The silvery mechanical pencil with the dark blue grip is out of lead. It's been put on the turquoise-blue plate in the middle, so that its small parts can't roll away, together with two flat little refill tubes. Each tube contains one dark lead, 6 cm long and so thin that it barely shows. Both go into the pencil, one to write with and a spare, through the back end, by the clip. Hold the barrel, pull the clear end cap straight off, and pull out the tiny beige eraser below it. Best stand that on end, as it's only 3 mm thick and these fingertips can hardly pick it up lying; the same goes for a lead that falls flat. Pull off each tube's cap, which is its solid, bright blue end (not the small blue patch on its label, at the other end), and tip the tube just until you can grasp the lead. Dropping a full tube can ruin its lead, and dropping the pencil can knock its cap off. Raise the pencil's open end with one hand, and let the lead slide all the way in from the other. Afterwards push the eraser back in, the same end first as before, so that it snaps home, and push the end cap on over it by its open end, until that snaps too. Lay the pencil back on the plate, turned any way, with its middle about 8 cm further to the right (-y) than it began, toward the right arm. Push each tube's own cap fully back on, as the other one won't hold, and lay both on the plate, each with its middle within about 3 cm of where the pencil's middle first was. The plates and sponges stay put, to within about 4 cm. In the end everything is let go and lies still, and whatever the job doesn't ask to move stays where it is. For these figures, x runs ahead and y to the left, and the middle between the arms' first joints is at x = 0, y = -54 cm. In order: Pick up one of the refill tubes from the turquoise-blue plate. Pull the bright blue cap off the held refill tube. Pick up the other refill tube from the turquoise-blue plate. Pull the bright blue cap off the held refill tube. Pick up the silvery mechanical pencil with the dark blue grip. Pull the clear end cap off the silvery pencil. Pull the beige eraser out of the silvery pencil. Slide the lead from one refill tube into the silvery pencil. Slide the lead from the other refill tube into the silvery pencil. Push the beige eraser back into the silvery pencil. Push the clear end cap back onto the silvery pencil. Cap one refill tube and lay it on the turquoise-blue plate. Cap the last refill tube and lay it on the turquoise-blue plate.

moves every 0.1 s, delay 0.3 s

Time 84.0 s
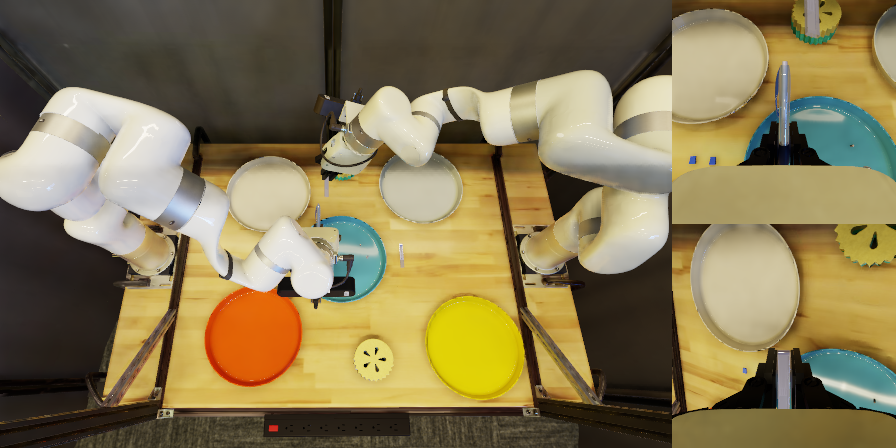C568 R492706363458590503410458493010 L489723333499579562600500501010

R498502498
R500501499
hold
hold
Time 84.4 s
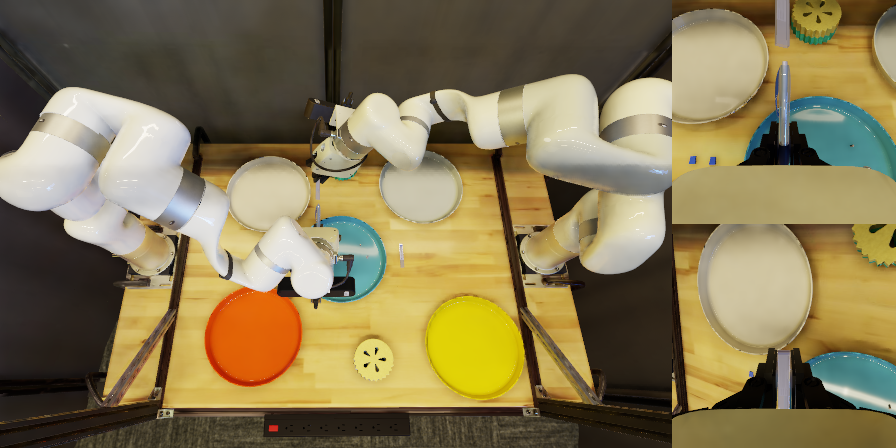C568 R489707362458591505409459493010 L489723333499579562600500501010

R500500499
R500500499501500500500
R500500498503500500500
R500500497504500500500
R500500496504499501500
R500500496504499501500
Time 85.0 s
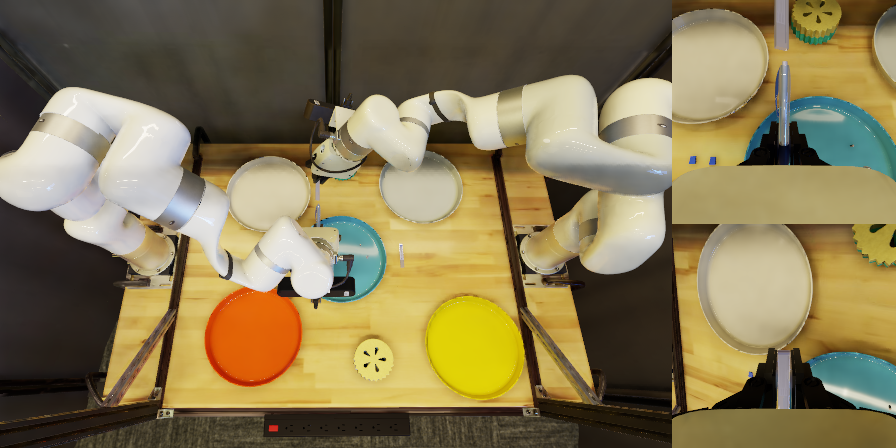C568 R489707361458591507409459492010 L489723333499579562600500501010

R501500497504500500500
R500499498504500500500
R500498499503500500500
R500498499503500500500
